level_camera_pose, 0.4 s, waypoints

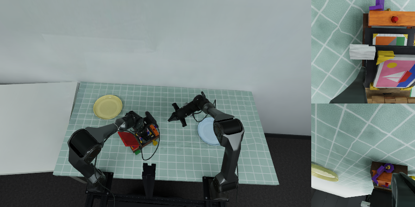R 113 948 476, -63 77 -10, 41 22 -89, 0. L -42 944 387, 15 98 10, 54 0 -84, 80. Camera 1025, 2 85 53, 100 -3 0
R528737369437577490541522411000 L489736347515598510554500416080

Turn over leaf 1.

L488734346524596515554499416078
